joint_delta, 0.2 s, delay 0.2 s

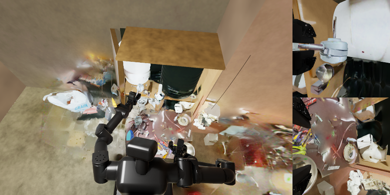R joints -12 -78 75 -135 -71 -19 -66, 316 -291 184, 72 -16 -67, -21 -98 1, 82. L joints -56 18 -56 -55 55 15 12, 769 101 278, 89 -24 -38, -26 -97 0, 15. Camera -132 -21 1547, 56 2 -83, 4 -100 1

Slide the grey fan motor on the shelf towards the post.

R500500500500500500500501 L473438491578485487482485
